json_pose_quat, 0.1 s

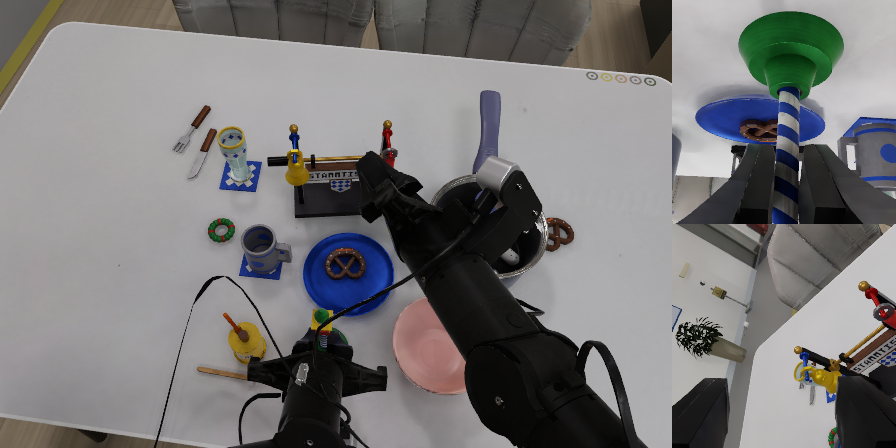R 396 -49 293, 84 49 -24, 7 -54 -84, 50. L 295 6 80, 71 6 -71, -7 100 1, 11. Camera 116 -37 698, 49 7 -87, 14 -99 0
{"right": {"position": [0.396, -0.049, 0.293], "rotation": [0.434, -0.762, 0.201, -0.436], "gripper": 0.050}, "left": {"position": [0.295, 0.006, 0.080], "rotation": [0.383, -0.033, 0.923, 0.017], "gripper": 0.011}}

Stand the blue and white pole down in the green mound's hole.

{"left": {"position": [0.294, 0.006, 0.067], "rotation": [0.380, -0.025, 0.924, 0.013], "gripper": 0.000}}
